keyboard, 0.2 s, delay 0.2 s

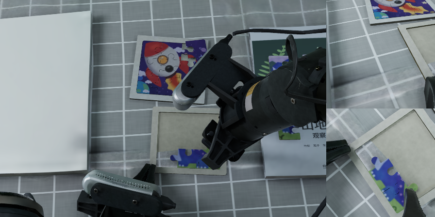R 65 660 283, -30 93 20, 60 2 80, 34. L -30 698 235, 23 42 88, 96 1 -26, 0. Camera 711, -1 90 43, 100 2 0

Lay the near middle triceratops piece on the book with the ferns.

R> a8 f2 s4 q4
